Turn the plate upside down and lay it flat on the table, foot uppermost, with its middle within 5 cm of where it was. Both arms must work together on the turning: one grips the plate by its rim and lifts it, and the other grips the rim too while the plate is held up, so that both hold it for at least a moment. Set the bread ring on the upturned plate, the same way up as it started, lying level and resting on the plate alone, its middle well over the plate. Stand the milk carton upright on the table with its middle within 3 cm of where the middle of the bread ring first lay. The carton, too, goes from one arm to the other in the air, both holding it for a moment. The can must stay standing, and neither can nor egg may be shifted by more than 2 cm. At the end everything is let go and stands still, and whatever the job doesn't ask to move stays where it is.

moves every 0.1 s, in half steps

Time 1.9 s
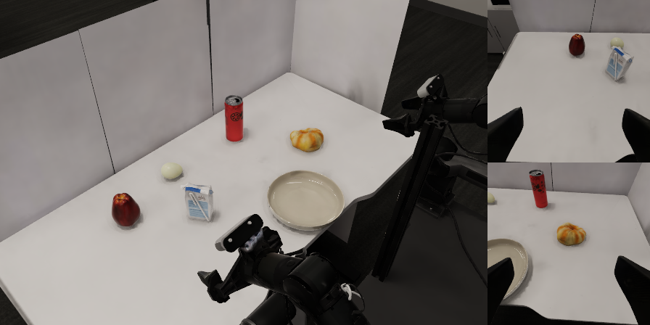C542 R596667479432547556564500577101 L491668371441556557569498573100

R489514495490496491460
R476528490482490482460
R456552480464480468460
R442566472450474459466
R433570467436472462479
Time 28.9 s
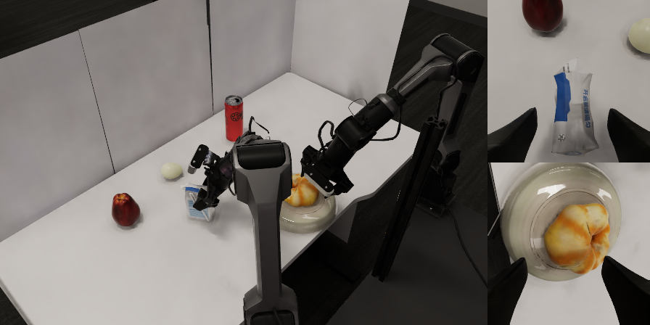C542 R546702450477594524430467563074 L473707445445583512524502597070

hold
hold
hold
R493476508496498507496 L500500500500500500460
R486452517490498514500 L500500500500500500460
R455432545488502534500 L500500500500500500460
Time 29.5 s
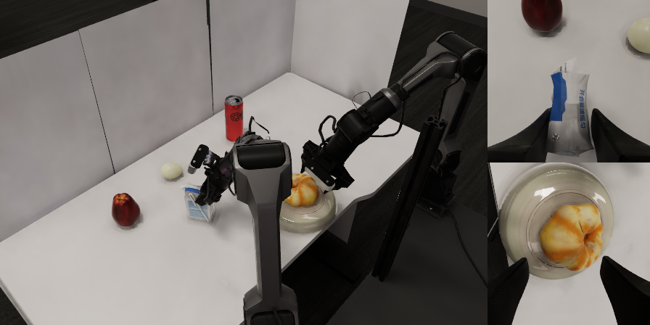C542 R545697451473594521431466564071 L473707445445583512524502597035

R426424569489508549500 L501500498500500500463
R398428592493512565500 L501482498500500500467
R384434605497512572500 L500462500500500500468
R387438608494506575500 L508454500493512496468
R397440602489500576500 L516452496484524491490
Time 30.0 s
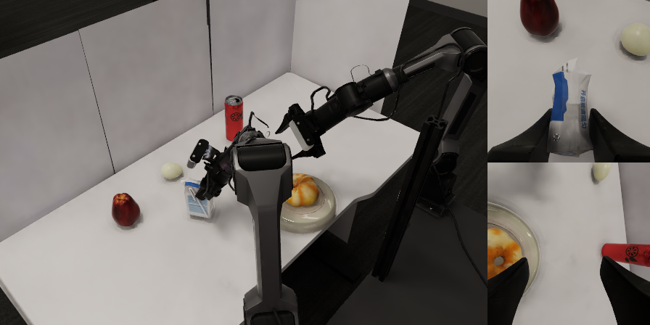C542 R527685469440578520454446571071 L473704446446583514526501596032

R428450578477486568500 L526470496472542487490
R454462555469476561500 L531484495467552484490
R497486516454462542500 L536494499468562482490
R531502489446454527500 L539496502468566482490
R544510472450460512500 L542494507474570482490
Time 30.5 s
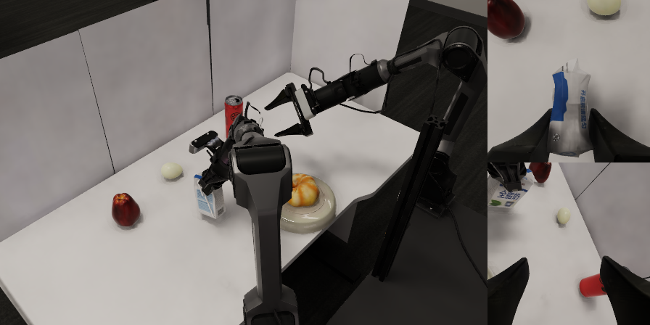C542 R520677483412548494466448578071 L480701447462591513564516575032

R546514466460466502500 L545492512479574481490
R529512473473480498500 L544488513484574483490
R519512481484490497500 L545486518488576484490
R510512488490494497500 L545480524494578486490
R509512492493496496500 L546476527500578485490
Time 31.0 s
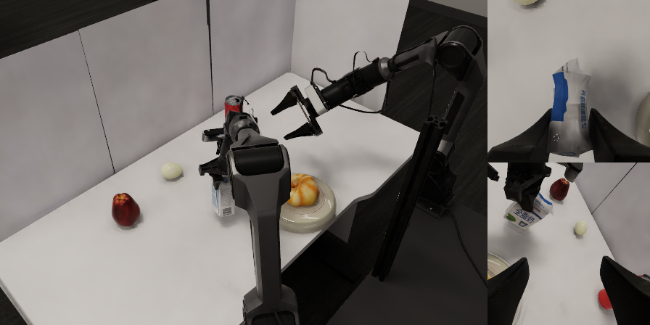C542 R523677480413545479458457580071 L488700449481597517594513530032

R507510492493498496500 L545472531506578487490
R506510494492498498500 L544468532510578488490
R504508495494498498500 L543464536515578492490
R503506497 L543460538519578493490
R502504499 L540456540524576497490
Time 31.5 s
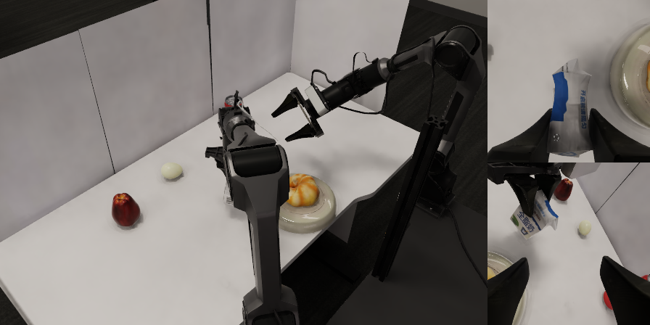C542 R524678479414546477457460581071 L496696455500596527597506477032

L540454541526576497490
L538450541531574501490
L535446542534574504490
L533442542538572507490
L531438541539570508490
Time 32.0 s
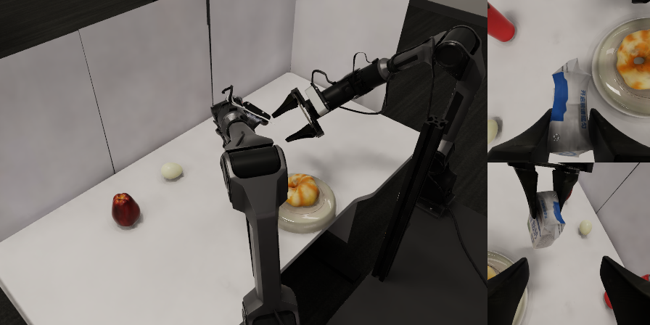C542 R524678479414546477457460581071 L502689462515591538576514436032

L529436540541564508490
L528436540543560511490
L522446532535546509490
L516456524529532507490
L509470513518516503490
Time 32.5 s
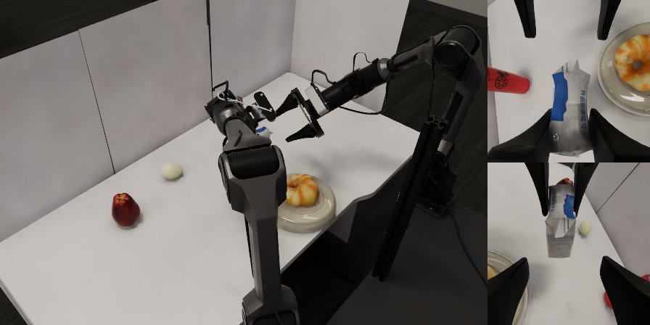C542 R524678479414546477457460581071 L506680469527582550543536417032

L506478508511506499490
L503482505507502498490
L503484503
L503484503
L505484504
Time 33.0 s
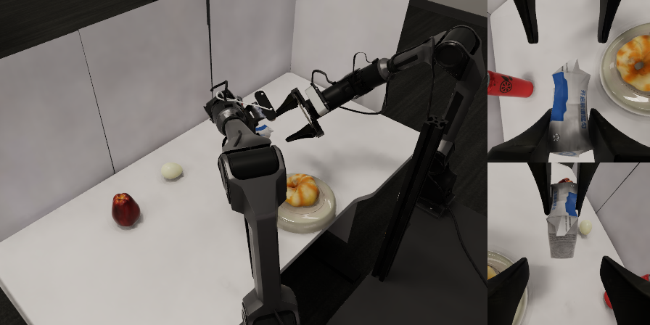C542 R524678479414546477457460581071 L507679469528581552542538418032

L503488503
L501492502
L501496502
hold
hold
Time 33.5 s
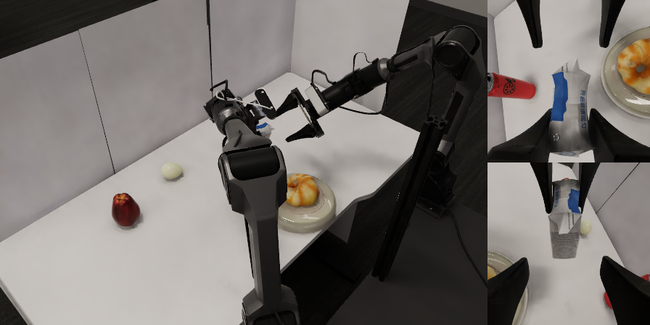C542 R524678479414546477457460581071 L507678469529580553542539418032

hold
R483508493500504500500
R466518488499506502500
R442528484499508502500
R425534485501508502500
R426530490501508502500
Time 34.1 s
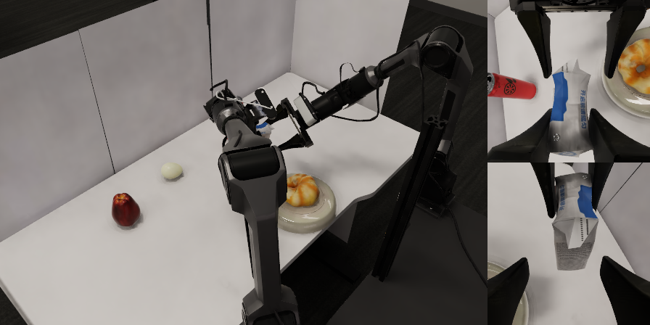C542 R516684475414546477458463583071 L507678470529580553542539418032

R431522493503506503500
R448512499503504503500
R462504501
R479498502
R487494502
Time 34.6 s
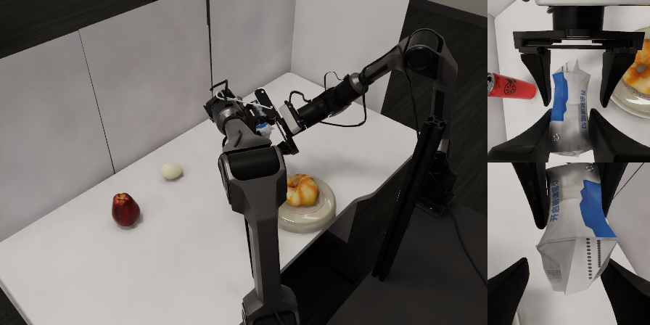C542 R509688474414545478459462583071 L507678470529580553542539418032

R491494503
R491494503
R491492503
R491492503
R493494502
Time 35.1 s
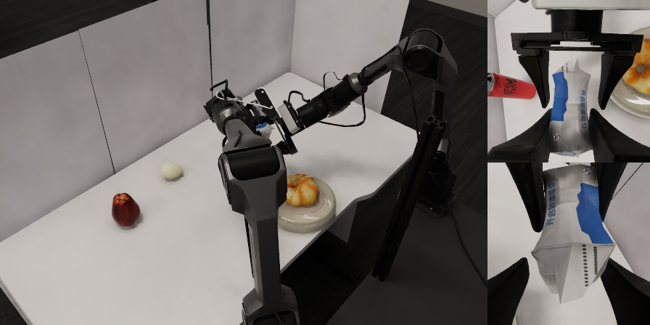C542 R508688474413545479460461583071 L507678470529580553542539418032

R498496501
hold
hold
hold
R500498500500500500460
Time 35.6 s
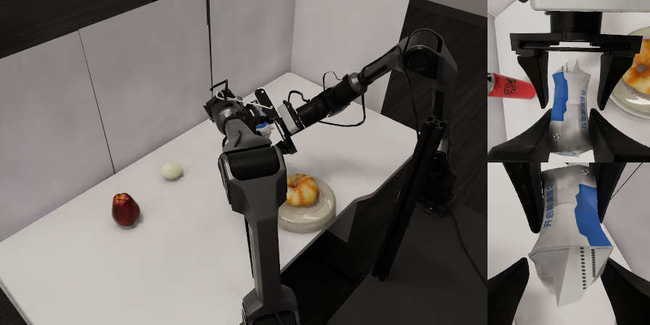C542 R508688475413545480460461583071 L507678470529580553542539418032

R500498500500500500460
R500498500500500500460
R501498498500500500461
R501500498500500500463
R501500498500500500463
